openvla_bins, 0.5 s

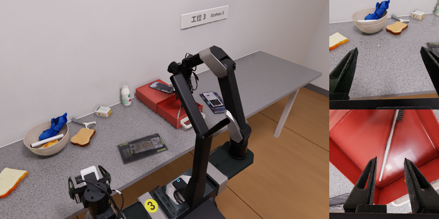R 91 -65 1218, -6 61 79, 100 3 5, 36. L -260 217 731, -53 -43 73, 85 -28 45, 95. Camera 800, 0 -80 -60

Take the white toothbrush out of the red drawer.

127 154 150 110 162 148 96 128 128 128 128 128 128 255
